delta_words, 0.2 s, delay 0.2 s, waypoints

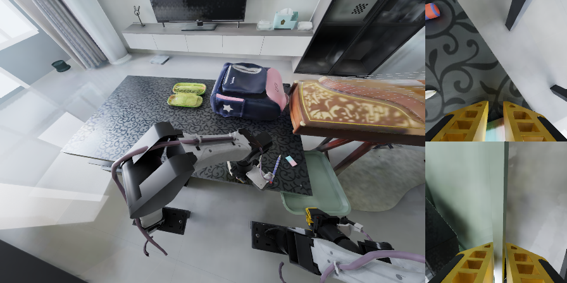R 368 608 -10, -1 77 63, -1 63 -77, 9. L 110 535 127, 18 96 -21, -72 -2 -70, 14. Camera 551, -6 87 50, 100 7 0

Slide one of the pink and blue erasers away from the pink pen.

R right 0 cw 1 close 9 L left 58 away 67 tipaway 1 cw 5 tipleft 1 close 1
